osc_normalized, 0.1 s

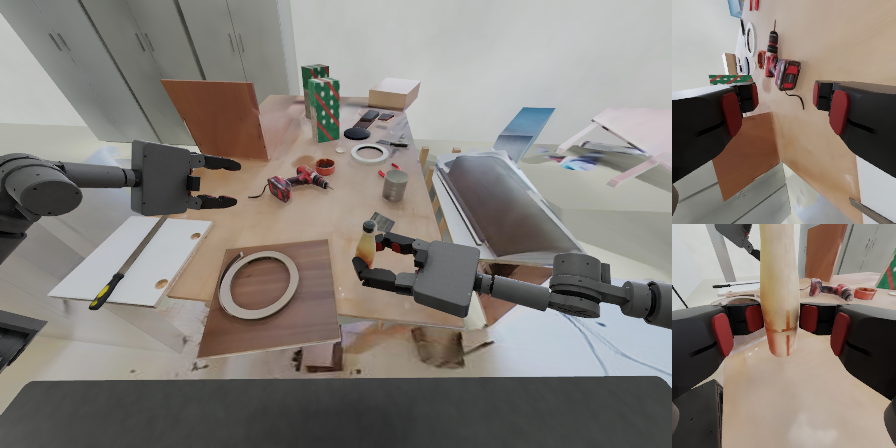R 553 -73 120, 51 82 -28, 85 -53 -1, 31. L 806 368 196, 74 -36 -57, -51 26 -82, 106. Base. Head 0 46. Camera 138 2 657, 71 0 -71, 0 -100 -1

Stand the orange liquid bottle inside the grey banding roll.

[0.012, -0.003, 0.067, 0.005, -0.009, -0.002, 0.60, 0.000, 0.000, 0.000, 0.000, 0.000, 0.000, -0.99, 0.000, 0.000, 0.000, 0.000, 0.000]
